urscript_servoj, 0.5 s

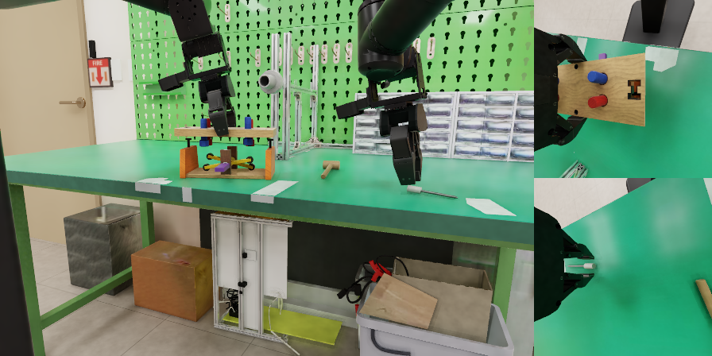R joints -54 -47 80 -77 15 45 71, 490 -399 33, -3 -19 -98, 98 -21 1, 31. L joints -84 17 -104 -76 -112 -58 20, 504 31 104, 7 -21 -98, 95 32 0, 96. Camera -280 -426 172, 90 40 -19, 41 -91 0
servoj([-0.9499, -0.8176, 1.3963, -1.3404, 0.2620, 0.7789, 1.2424]) # right
rq_move(183) # right
servoj([-1.4668, 0.2940, -1.8188, -1.3270, -1.9461, -1.0166, 0.3449]) # left
rq_move(29) # left

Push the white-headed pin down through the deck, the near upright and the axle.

servoj([-0.9302, -0.7944, 1.3937, -1.2929, 0.2522, 0.7562, 1.2137]) # right
rq_move(180) # right
rq_move(127) # left
